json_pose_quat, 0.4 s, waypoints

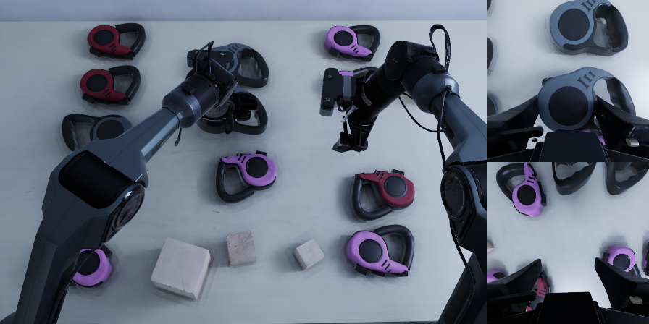R 414 -202 92, 4 26 -97, 98 -18 0, 99. L 462 46 59, 31 2 -95, -2 -100 -3, 87. Camera 1 5 851, 40 -2 -92, 0 -100 2
{"right": {"position": [0.414, -0.202, 0.092], "rotation": [0.085, -0.762, -0.634, -0.099], "gripper": 0.099}, "left": {"position": [0.462, 0.046, 0.059], "rotation": [0.014, -0.987, 0.010, -0.157], "gripper": 0.087}}

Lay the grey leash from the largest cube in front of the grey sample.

{"right": {"position": [0.413, -0.202, 0.092], "gripper": 0.100}, "left": {"position": [0.475, 0.037, 0.031], "rotation": [-0.004, -0.984, 0.015, -0.175], "gripper": 0.046}}
